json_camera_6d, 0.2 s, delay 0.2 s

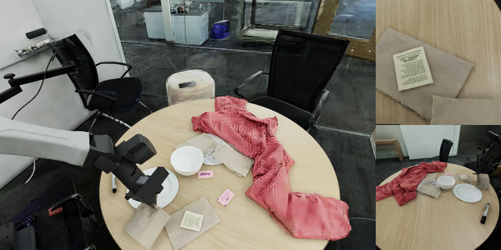R -108 239 656, 55 76 35, -53 64 -55, 7. Camera 689, -8 -77 -63
{"arm": {"position": [-0.108, 0.239, 0.656], "rotation": [0.642, -0.113, -0.758, -0.534, 0.644, -0.548], "gripper": 0.007}}

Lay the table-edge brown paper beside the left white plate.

{"arm": {"position": [-0.146, 0.136, 0.678], "rotation": [0.807, -0.370, -0.461, -0.110, 0.672, -0.732], "gripper": 0.000}}
